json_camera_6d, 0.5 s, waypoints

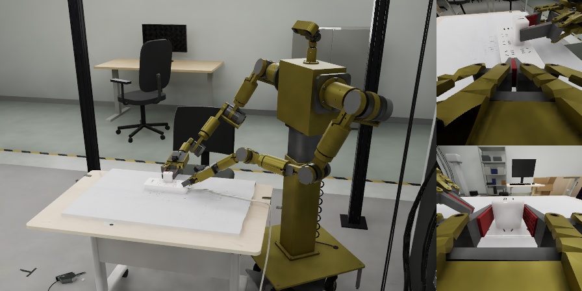R -243 148 2016, -22 47 -85, -97 -8 21, 47. L -157 181 1960, -76 41 51, 41 -31 86, 0. Camera 890, 0 -94 -34
{"right": {"position": [-0.243, 0.148, 2.016], "rotation": [-0.035, -0.878, -0.477, -0.975, -0.075, 0.210], "gripper": 0.047}, "left": {"position": [-0.157, 0.181, 1.960], "rotation": [-0.510, -0.857, -0.069, 0.408, -0.312, 0.858], "gripper": 0.000}}

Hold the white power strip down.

{"right": {"position": [-0.265, 0.117, 1.999], "rotation": [-0.038, -0.873, -0.487, -0.972, -0.080, 0.221], "gripper": 0.028}, "left": {"position": [-0.157, 0.181, 1.960], "rotation": [-0.511, -0.857, -0.069, 0.408, -0.312, 0.858], "gripper": 0.000}}
